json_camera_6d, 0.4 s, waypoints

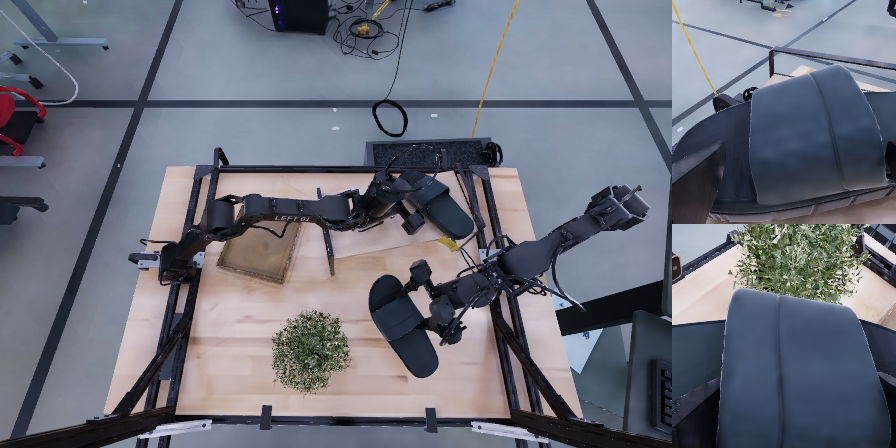R 151 189 699, -78 42 46, -46 -89 1, 67. L 207 -74 832, 80 -30 51, 52 77 -36, 80. Camera 931, -1 -41 -91
{"right": {"position": [0.151, 0.189, 0.699], "rotation": [-0.414, 0.204, -0.887, -0.463, -0.886, 0.013], "gripper": 0.067}, "left": {"position": [0.207, -0.074, 0.832], "rotation": [0.283, -0.559, -0.779, 0.522, 0.772, -0.363], "gripper": 0.080}}

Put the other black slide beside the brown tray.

{"right": {"position": [0.151, 0.189, 0.699], "rotation": [-0.414, 0.205, -0.887, -0.464, -0.886, 0.012], "gripper": 0.028}, "left": {"position": [0.230, -0.084, 0.848], "rotation": [0.287, -0.558, -0.778, 0.526, 0.771, -0.359], "gripper": 0.080}}
